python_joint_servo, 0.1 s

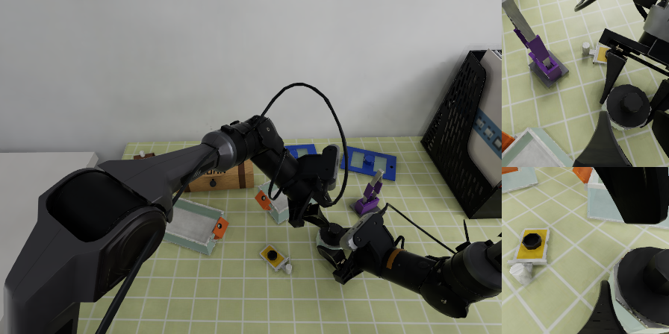R joints 23 109 -19 -20 -52 2, 296 -111 19, 62 55 -56, 67 -74 0, 54. L joints -36 125 -97 -46 60 94, 319 -86 96, -17 -62 -77, -96 29 -2, 40. Camera 13 42 567, 67 2 -74, 0 -100 -3
right.servo_j([0.399, 1.911, -0.335, -0.348, -0.916, 0.027])
right.gripper.move(0.054)
left.servo_j([-0.621, 2.182, -1.694, -0.796, 1.049, 1.634])
left.gripper.move(0.040)

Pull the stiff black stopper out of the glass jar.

right.gripper.move(0.042)
left.servo_j([-0.626, 2.194, -1.694, -0.796, 1.075, 1.640])
